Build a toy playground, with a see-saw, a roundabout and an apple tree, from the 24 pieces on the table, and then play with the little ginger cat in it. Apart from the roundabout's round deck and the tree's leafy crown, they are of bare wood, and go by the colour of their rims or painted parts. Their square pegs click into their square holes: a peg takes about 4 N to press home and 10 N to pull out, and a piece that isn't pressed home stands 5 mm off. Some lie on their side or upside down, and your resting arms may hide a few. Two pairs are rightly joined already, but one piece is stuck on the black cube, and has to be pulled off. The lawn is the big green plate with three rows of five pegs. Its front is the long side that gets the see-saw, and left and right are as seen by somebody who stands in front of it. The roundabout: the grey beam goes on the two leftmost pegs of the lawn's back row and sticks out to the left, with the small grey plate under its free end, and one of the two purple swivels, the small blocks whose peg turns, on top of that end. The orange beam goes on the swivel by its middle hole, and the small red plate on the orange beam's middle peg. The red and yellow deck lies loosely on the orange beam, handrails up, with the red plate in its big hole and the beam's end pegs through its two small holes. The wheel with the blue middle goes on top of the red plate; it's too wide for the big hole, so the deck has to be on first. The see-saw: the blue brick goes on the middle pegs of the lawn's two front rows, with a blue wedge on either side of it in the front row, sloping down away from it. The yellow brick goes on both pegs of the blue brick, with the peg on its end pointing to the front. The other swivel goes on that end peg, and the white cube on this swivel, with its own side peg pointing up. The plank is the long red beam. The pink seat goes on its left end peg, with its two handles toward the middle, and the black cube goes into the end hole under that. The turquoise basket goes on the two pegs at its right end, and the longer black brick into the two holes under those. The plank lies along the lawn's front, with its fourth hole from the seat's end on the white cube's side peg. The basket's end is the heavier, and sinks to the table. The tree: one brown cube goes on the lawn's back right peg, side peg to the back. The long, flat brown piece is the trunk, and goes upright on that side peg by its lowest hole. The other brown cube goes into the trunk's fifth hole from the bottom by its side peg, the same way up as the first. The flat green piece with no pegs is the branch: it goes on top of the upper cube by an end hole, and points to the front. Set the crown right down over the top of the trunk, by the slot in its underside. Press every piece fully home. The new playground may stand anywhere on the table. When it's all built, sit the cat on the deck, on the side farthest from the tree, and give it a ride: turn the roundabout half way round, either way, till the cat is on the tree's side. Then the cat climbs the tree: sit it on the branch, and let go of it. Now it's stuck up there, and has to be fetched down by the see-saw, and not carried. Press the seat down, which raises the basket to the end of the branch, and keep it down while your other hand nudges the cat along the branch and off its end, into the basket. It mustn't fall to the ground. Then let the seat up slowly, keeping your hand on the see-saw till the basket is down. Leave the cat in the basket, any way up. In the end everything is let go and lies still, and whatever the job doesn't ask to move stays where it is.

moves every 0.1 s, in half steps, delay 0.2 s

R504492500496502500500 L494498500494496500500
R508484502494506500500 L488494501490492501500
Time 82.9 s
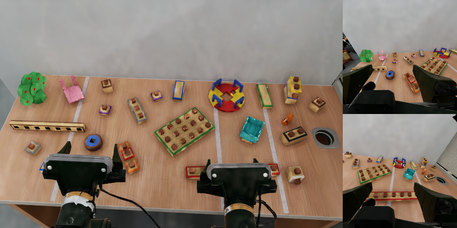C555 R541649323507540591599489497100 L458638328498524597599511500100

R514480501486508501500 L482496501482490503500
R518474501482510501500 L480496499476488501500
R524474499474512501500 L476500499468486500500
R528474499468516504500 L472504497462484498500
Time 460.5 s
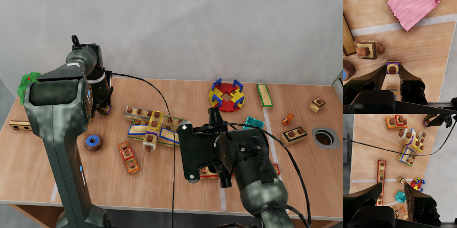C555 R528642330492588546485453587052 L451673380499600501519500598030

L563414489512500499490
L571426482508500500490
L565440481
L555452481
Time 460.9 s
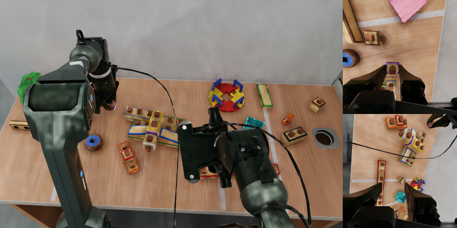C555 R528642330492588546485453587052 L460663379499600506520495598030

L535462484
L527470487500500500490
L525474487498500500490
L525476487
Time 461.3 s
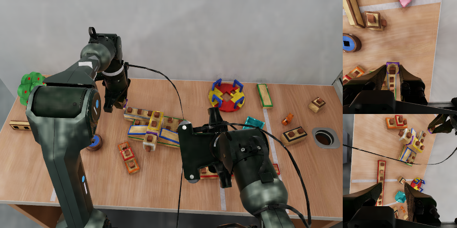C555 R528642330492588546485453587052 L467660377499600505519495598030

L523476489
L518480491498500500490
L514484491
L512488491496500500490
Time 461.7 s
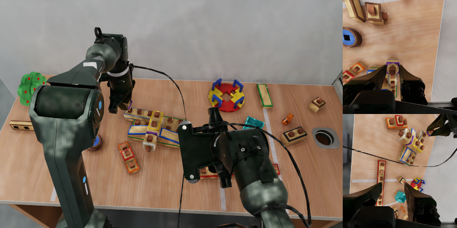C555 R528642330492588546485453587052 L470661376499600504520496598030

L512492493496500500490
L510492493
L508488496
L506484496
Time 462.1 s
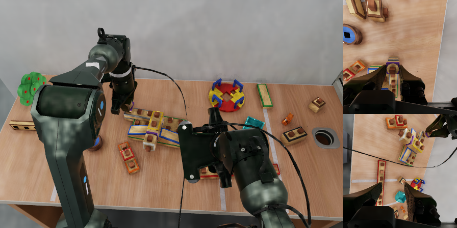C555 R528642330492588546485453587052 L471662375499600502520499598030

L504482498
L504484498
L504484498
L502486502
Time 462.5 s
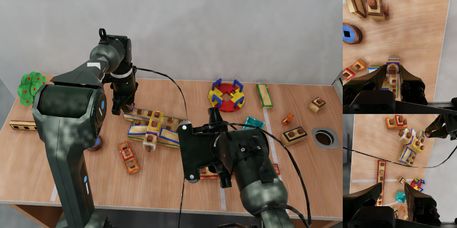C555 R528642330492588546485453587052 L472662375499600500520500598030

L502488502
L500490504
L500494502
hold
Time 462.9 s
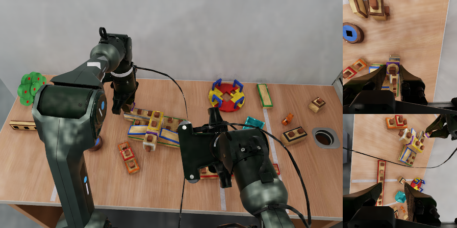C555 R528642330492588546485453587052 L472660375499600501520499598030

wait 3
L500506500500502502490
L502512500
L502512500498504502490
L498512502
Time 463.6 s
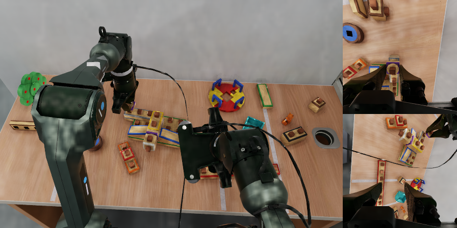C555 R528642330492588546485453587052 L472660375499600501520499598030

L498510500
L496512502
L496512502
L496510502
L498508502
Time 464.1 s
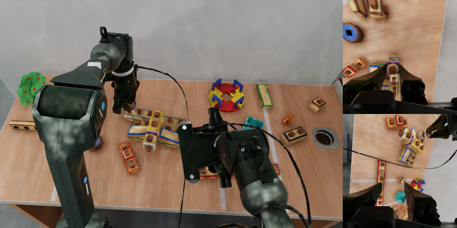C555 R528642330492588546485453587052 L473660375499600501520499598030

L498506502
hold
hold
hold
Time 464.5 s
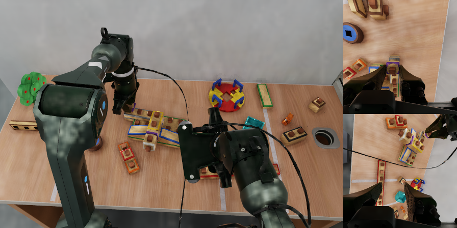C555 R528642330492588546485453587052 L472661375498600500521500598030

hold
L498502500
L498504500
L498504500
L498504500
L498506500
L498508500
L498510498
L498512498
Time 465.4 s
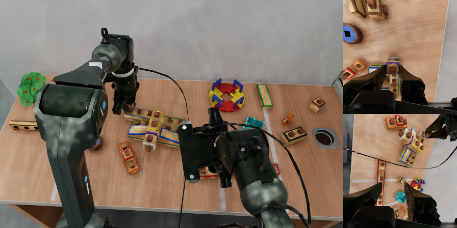C555 R528642330492588546485453587052 L472662375498600500521500598030

L498514498
L498518496
L498518496
L498516496
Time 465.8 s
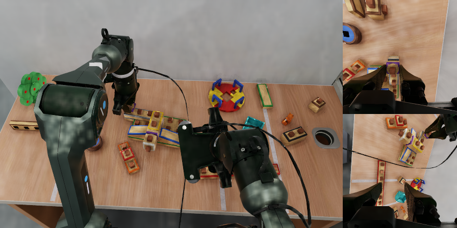C555 R528642330492588546485453587052 L472662375498600501522500598030

L500510498
L500506498
L500506498
L500506498
